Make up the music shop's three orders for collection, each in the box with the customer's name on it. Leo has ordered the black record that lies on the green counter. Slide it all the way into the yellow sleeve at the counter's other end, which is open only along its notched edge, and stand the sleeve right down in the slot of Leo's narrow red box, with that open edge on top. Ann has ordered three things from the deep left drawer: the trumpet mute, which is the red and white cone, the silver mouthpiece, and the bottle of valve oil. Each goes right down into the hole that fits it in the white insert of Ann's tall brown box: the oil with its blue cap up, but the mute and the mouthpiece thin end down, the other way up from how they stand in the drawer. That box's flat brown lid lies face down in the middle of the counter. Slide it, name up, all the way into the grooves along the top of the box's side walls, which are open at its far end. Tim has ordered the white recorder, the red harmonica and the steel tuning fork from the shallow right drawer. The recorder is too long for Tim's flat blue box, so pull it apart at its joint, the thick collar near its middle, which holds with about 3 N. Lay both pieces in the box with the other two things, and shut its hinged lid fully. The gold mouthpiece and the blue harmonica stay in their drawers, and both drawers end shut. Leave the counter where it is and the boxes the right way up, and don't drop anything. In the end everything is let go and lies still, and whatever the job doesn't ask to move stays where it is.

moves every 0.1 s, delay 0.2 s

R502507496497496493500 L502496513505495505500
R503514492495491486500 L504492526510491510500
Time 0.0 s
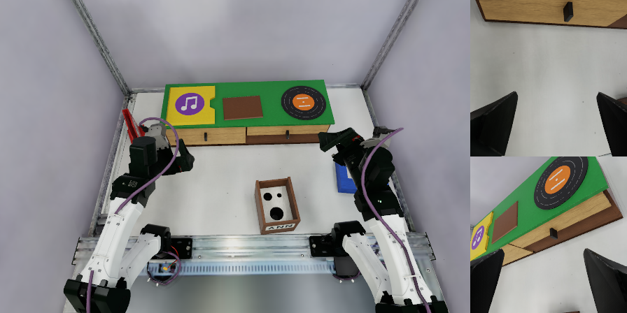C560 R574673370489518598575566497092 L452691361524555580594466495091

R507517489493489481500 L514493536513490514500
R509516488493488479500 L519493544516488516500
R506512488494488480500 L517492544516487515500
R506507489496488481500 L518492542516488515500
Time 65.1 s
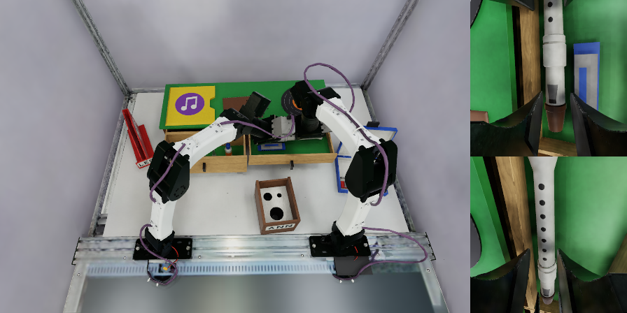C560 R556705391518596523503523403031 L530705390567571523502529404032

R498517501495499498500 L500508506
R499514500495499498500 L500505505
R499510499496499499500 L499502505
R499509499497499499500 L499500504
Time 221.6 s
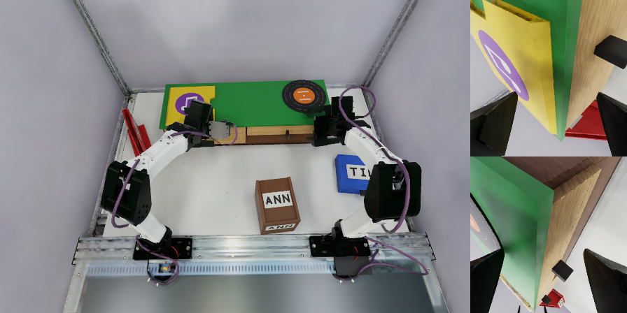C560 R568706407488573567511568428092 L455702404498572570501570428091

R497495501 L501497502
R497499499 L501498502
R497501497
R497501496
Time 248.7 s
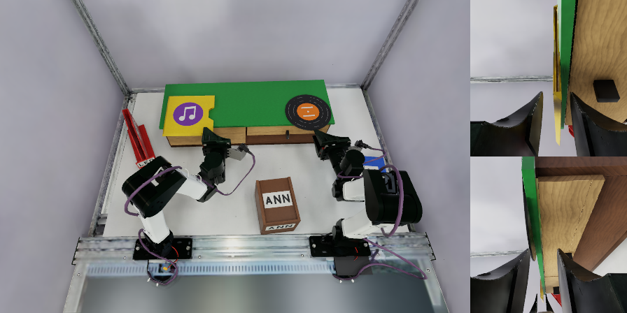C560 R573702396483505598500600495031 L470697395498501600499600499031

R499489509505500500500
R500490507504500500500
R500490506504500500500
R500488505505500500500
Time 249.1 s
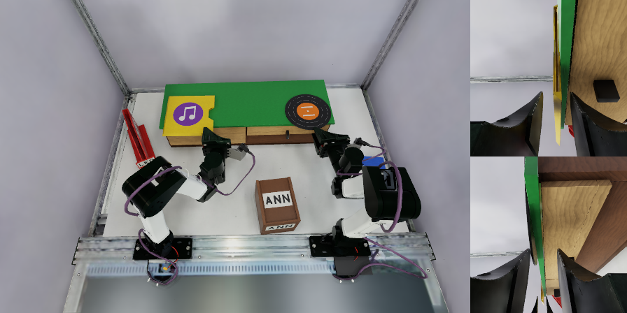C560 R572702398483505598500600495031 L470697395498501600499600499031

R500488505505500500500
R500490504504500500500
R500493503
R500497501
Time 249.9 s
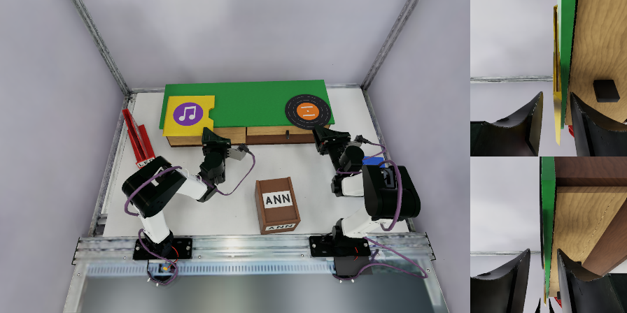C560 R572699399483501599501600500031 L470697395498501600499600499031

R500501500499500500470 L500500500500500500470
R500501500499500500470 L500500500500500500470
R499514499494500501481 L500506500497499503480
R499528498487500501500 L500511500494499505494
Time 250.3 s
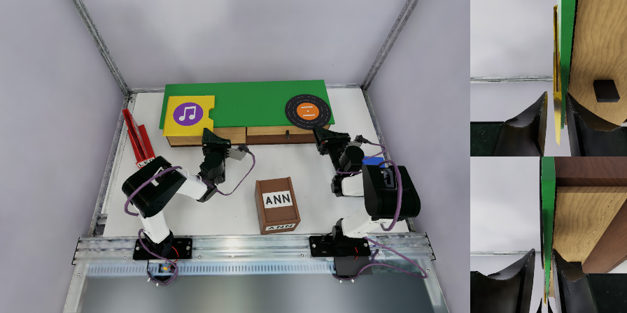C560 R572698399483500599500600500003 L470697395498502600499600498007

R496508495489497501500 L504498499494502506494
R493489493492495500500 L509485498494505506494
R483471490496489500499 L513469497497512504494
R474456490502483500499 L515456496500518500494
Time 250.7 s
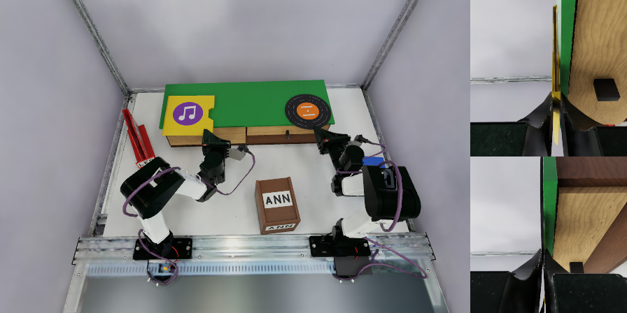C560 R572698399483503599500600497003 L470696395498504600497600496008

R465464493503477500499 L512457497503522498494
R458480494500473500499 L508466496503524497494
R454496493497470499499 L499478497502522499494
R452502493496469499499 L496489497500521501494
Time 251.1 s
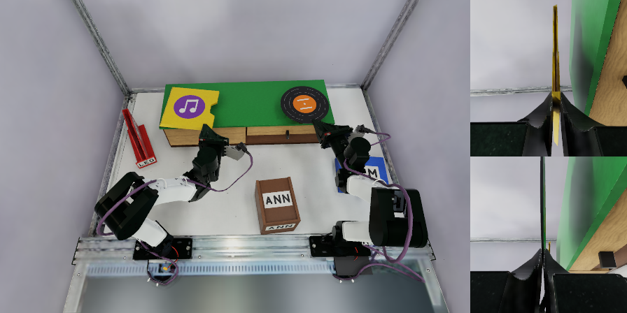C560 R565684398468498595500600502003 L470683393513502599499600498008

R453500493497469499499 L502494498500517501494
R453496492499469499499 L508494498501513500494
R454493492500469500499 L514496499502509500494
R455494491501469500499 L513498499501507500494
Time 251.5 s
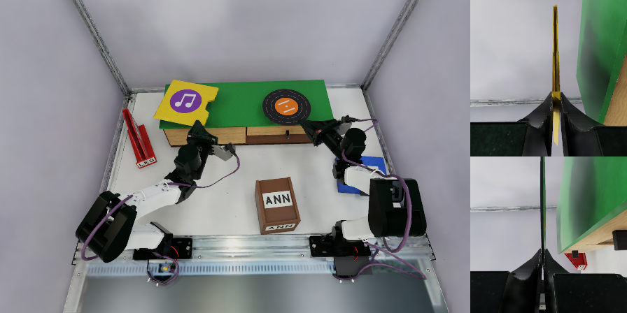C560 R552685397444502583500600498003 L465680393524503597499600497008

R456495491500469500499 L510496500502505499494
R457495490500469499499 L508494500503504499494
R460493491500471499499 L506493500503503499494
R465494492500475499499 L504494500503501499494
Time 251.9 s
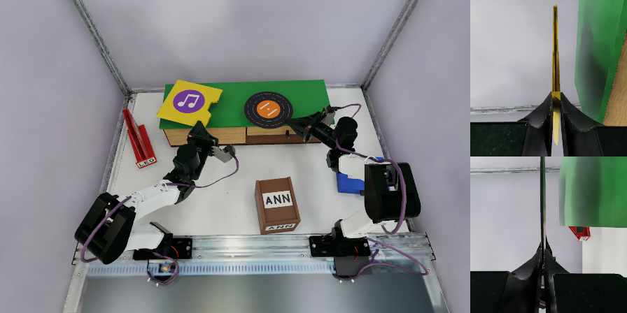C560 R539684397423501564500600498003 L468682392529505596498600496008

R472497492500479499499 L503494501503501499494
R478500493500483499499 L502494501
R482500494500486499499 L501495501
R486499496500488499499 L500496500
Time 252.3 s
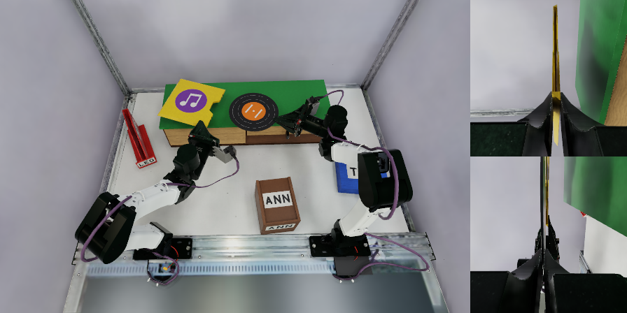C560 R529682396411500546500600499003 L469681393530504595498600497008

R488498496500490499499 L499497500
R489499497500491499499
R490500497500492499499
R489501497500492499499
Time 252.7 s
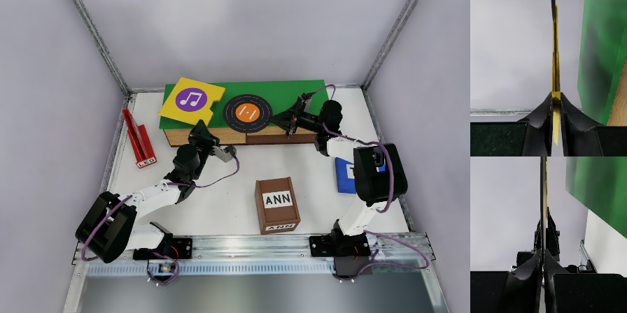C560 R525681396408500539500600499003 L469680393530502595499600498008

R492501497500493499499
R495501497500495499499
R498501496500496499499
R499501497
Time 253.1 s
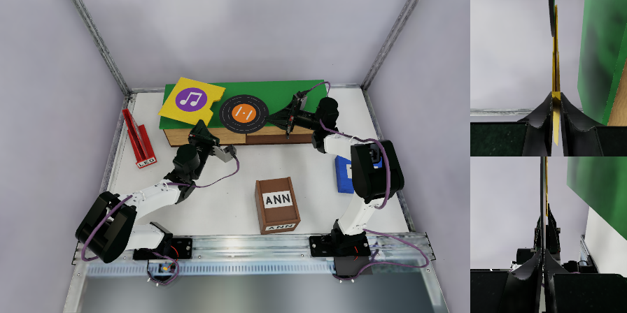C560 R522681396406500534500600499003 L469680393530502595499600498008

R499501497
R499501497
R499501498
R499501498
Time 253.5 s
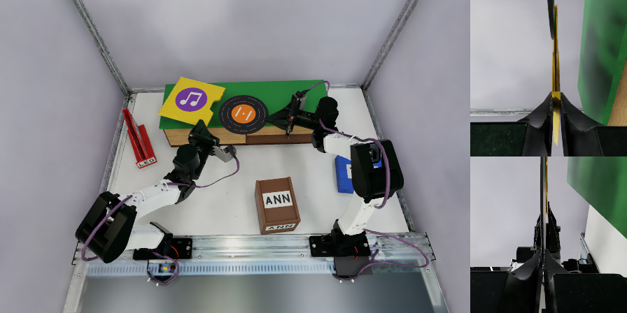C560 R522681396405500533500600500003 L469680393530502595499600498008

hold
hold
hold
hold
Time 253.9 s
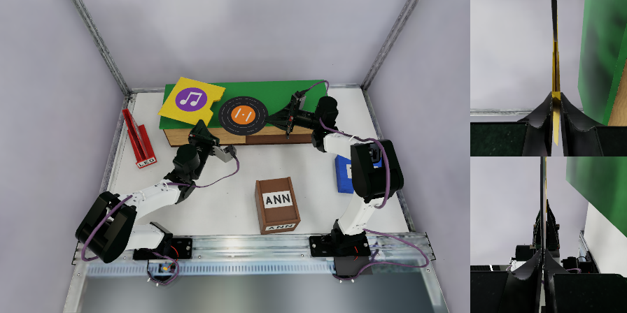C560 R522681395405501531501600499003 L469680393530502595499600499008

hold
R498499502
R496499505
R496499505
R496500506
R495501506
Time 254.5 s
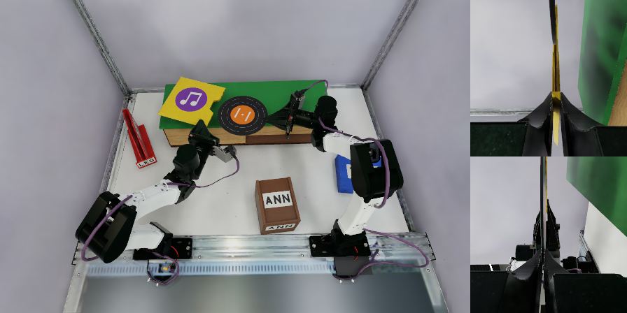C560 R521680396405500530500600500003 L469680393530502595499600499008

R496501506
R498501505
R500501504
R501501504
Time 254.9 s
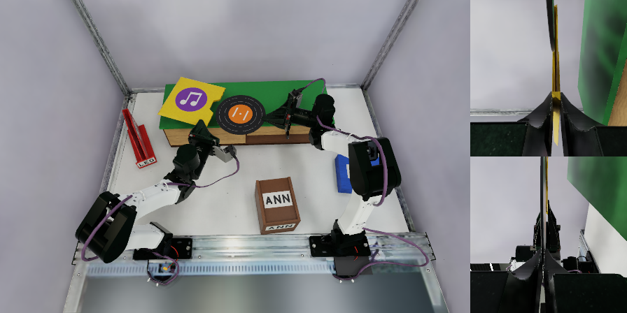C560 R519680396404500529500600500003 L469680393530502595499600498008

R501501504
R501501503
R501501503
R501500503
R501500502
hold
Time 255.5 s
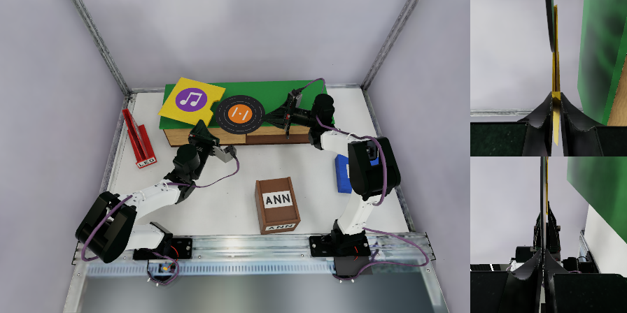C560 R519681397405501530501600500003 L469680393531502595499600498008

hold
hold
hold
hold
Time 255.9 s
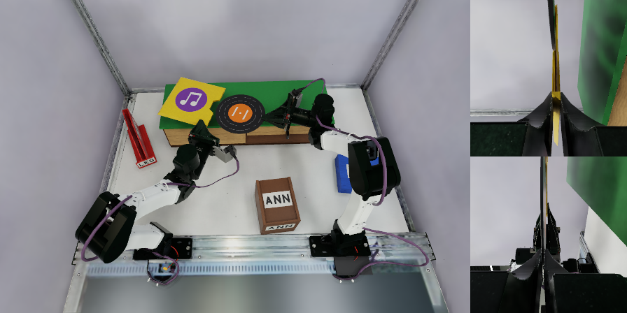C560 R519681397405501531501600499003 L469680392531502595499600498008

L503499499
L506500498500501500494
L507500497
L509499496500502500494
L509499496500502500494
L508500497
L508499497500502499494
L509499497500502499494
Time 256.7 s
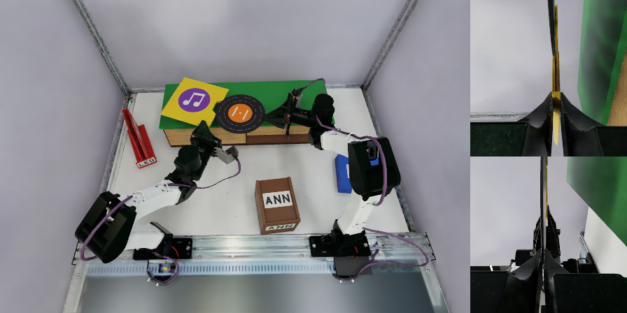C560 R519681397405501531501600499003 L471680391533502594499600498008

L508499497
L506499498
L504500499
L502499500
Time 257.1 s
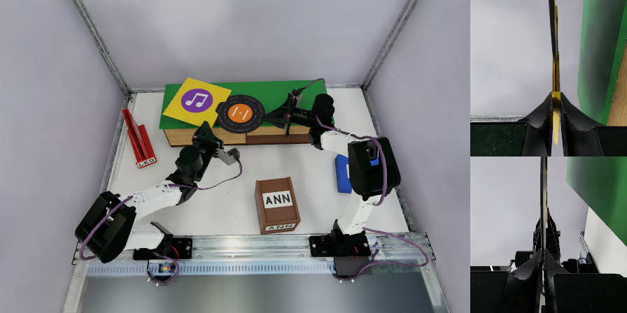C560 R519681397405501531501600499003 L474680391535502594499600498008

hold
hold
hold
hold
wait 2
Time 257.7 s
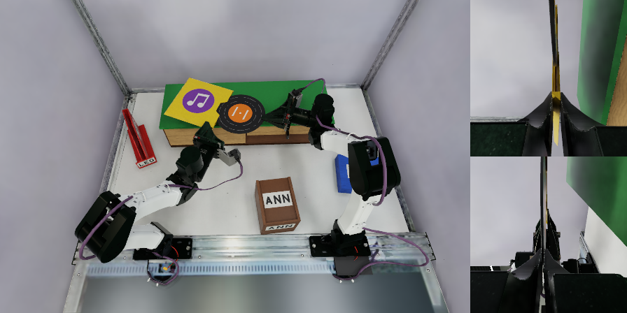C560 R519681397405501531501600499003 L474680390536502593499600498008

hold
hold
hold
hold
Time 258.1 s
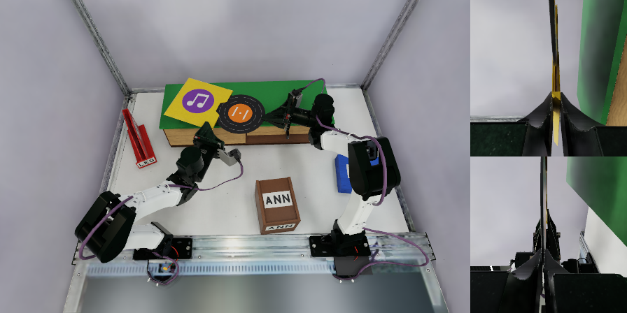C560 R519681397405501531501600499003 L474680390535502594499600498008

hold
R491501506500505500499
R481501512500509500499
R468502515499509500499
R457502516499508500499
R453502520499506500499
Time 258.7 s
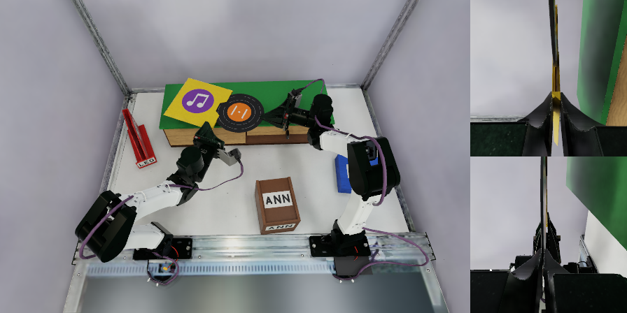C560 R516681398406501535501600499003 L474680390535502594499600498008

R454502524499505500499 L501498500
R462502523498504499499
R463501522499503499499
R465501519
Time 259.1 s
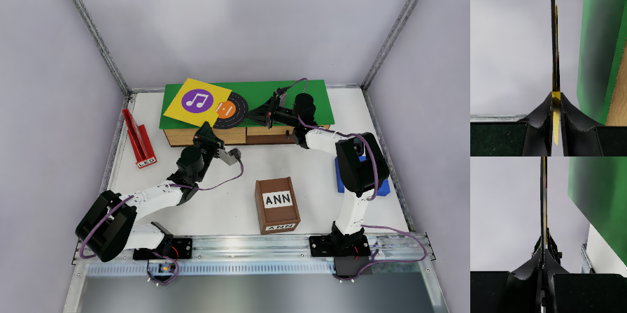C560 R502681402407501536500600499003 L474680391534502594499600498008

R466502517499501500499
R472502513
R477502511
R480502509
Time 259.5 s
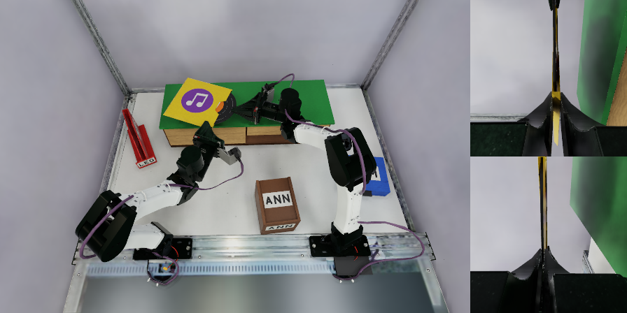C560 R492681407407501536500600500003 L474680391534502594500600498008

R481501509500501500499
R483501508
R485501507
R486500506
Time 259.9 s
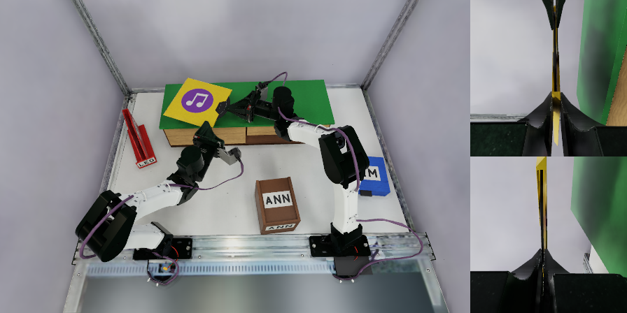C560 R487681408407501536500600499003 L474680391534502594500600498008

R486500505
R486500505
R488500505
R490500504
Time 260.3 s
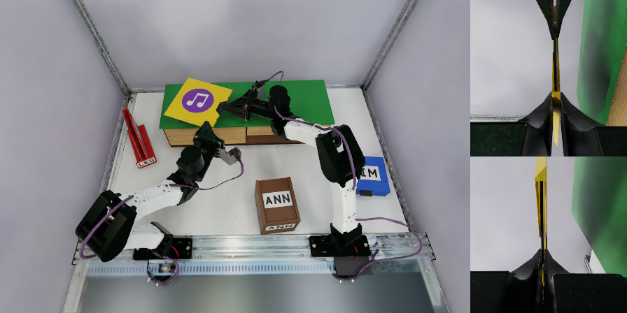C560 R485681409407501536500600499003 L474680391535502594500600498008

R492500503
R493500502
R494500502
R493500502
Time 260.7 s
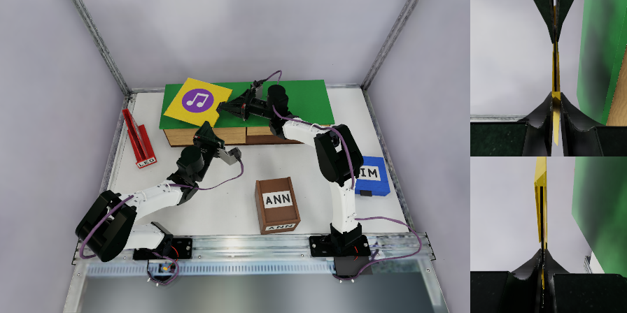C560 R484681410407501536501600499003 L474680391534502594500600498008

R494500502
R496500502
hold
hold
hold
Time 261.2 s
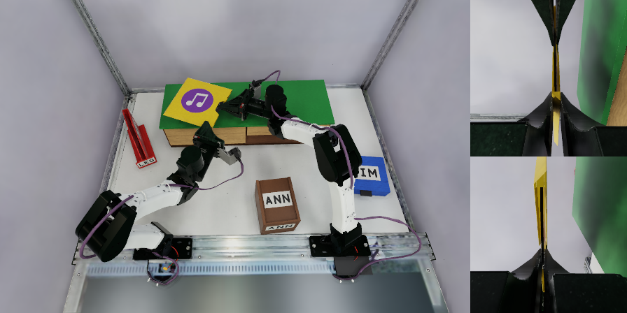C560 R482680410407501536500600499003 L474680391534502594500600498008

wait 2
L501501499
L502501499
L502501499
L502501499
L502501499
L502501499
L502501499
L502501499
L502501499
L502501499
L502501499
L501501499
L501501499
R501501501500500500524 L501501500
R501500501500500500524 L501501500
R501501499500499500520
R500502497 L499497500
R500502497 L499496500
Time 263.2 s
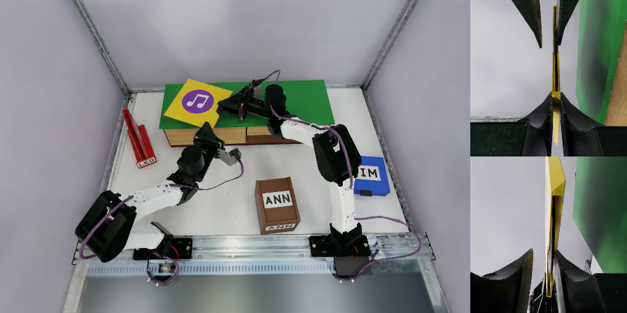C560 R482680411408500538500600500025 L474681391534504594497600497008

R500502497 L499496500
R500502497 L499497500
R500499495502497500500 L499496500
R500497493503495501500 L499497500
R514502490502498499500 L499496500
R528507488502500497500 L499496501
R541513487501503494500 L500497501
R549504482504507490527 L495501502499497497494
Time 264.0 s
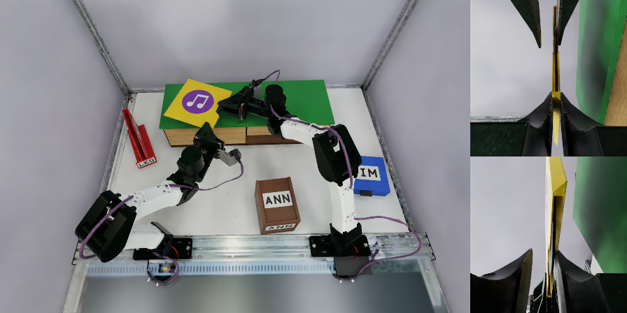C560 R483682410407501538501600499025 L475681390536503593498600497008

R553490481508511488527 L487504504496493495494
R549485479510514485520 L477492505496488488494
R543483479511515483500 L470481504495485482494
R538486479511515483500 L463471503496482477494
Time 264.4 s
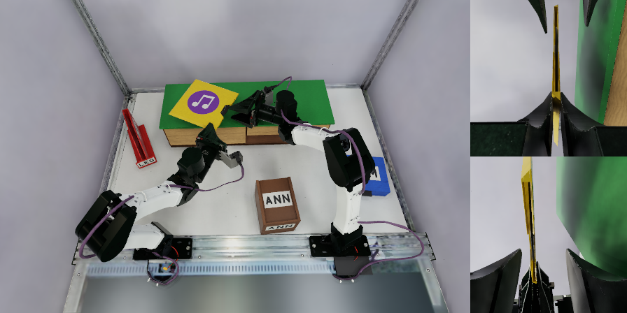C560 R496684406412509546511599501052 L477681389540503592501600496008

R537493480510515482500 L458463503496480474494
R535497478508515483500 L456462504496479473494
R534497477507514484500 L453467505495479473494
R526500482505510488500 L450475504493479473494
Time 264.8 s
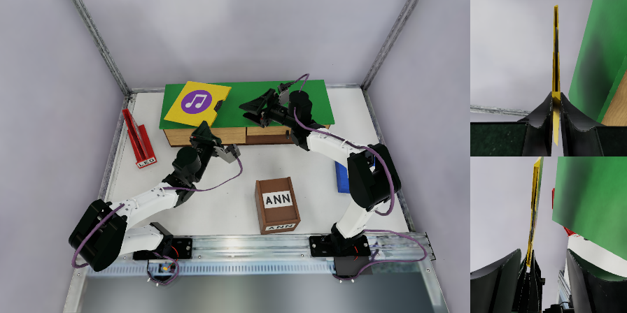C560 R506676402421513560525596511052 L471672388532495595524597497008

R515504487502505492500 L448481502492480473494
R507511491500502494500 L448484501492481473494
R503516491497500495500 L448484500492481473494
R502514490498499496500 L448486500492482472494
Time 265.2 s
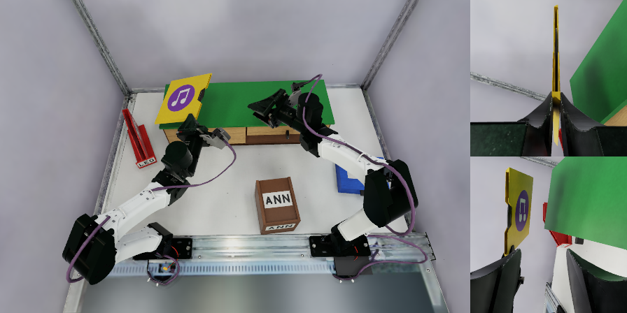C560 R512672400428514568533593515052 L460664388517491598549587500008

R501512490498498497500 L448488499492482472494
R501508491 L448491498492483472494
R501501493 L448493497492483472494
R500495495 L449494497492483472494
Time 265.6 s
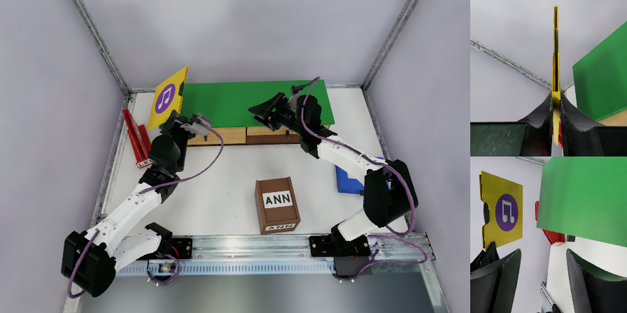C560 R513677399429520568537592512052 L447659388502491600570571505008

R500493497 L450494497492484472494
R499496499 L451495497492484471494
L452495496493485471494
L454496496493486471494
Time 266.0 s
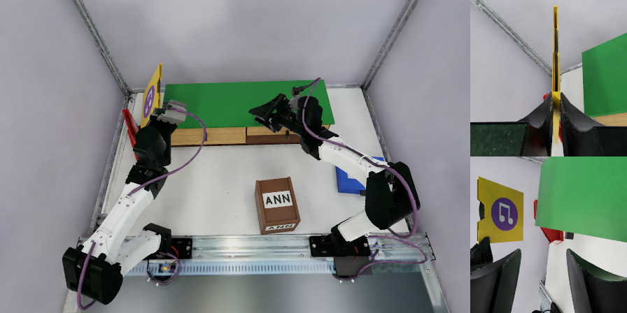C560 R513676398429519568537592513052 L433656387485496599584552515008

L455497496493487471494
L455499498493487470494
L456501500493486470494
L461500503494487474494
